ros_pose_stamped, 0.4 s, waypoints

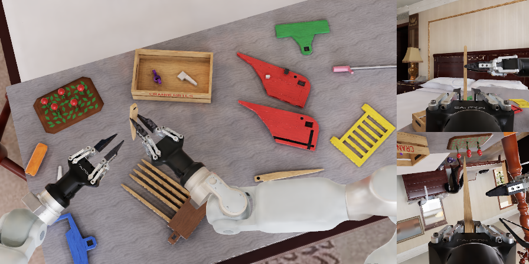R 606 48 332, 86 50 1, -49 84 21, 17. L 583 104 285, 50 -86 8, -86 -50 -1, 23. Camera 164 15 1458, 32 -8 -95, -25 -97 0
right_pose: {position: {x: 0.6057, y: 0.0479, z: 0.3322}, orientation: {x: -0.112, y: 0.695, z: 0.256, w: 0.662}}
right_gripper: {position: 0.0166}
left_pose: {position: {x: 0.5827, y: 0.1036, z: 0.2847}, orientation: {x: 0.587, y: -0.342, z: 0.638, w: 0.363}}
left_gripper: {position: 0.0232}

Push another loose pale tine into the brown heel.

right_pose: {position: {x: 0.6056, y: 0.0481, z: 0.3323}, orientation: {x: -0.112, y: 0.696, z: 0.256, w: 0.662}}
right_gripper: {position: 0.0000}
left_pose: {position: {x: 0.6038, y: 0.0667, z: 0.2908}, orientation: {x: 0.589, y: -0.345, z: 0.635, w: 0.363}}
left_gripper: {position: 0.0241}
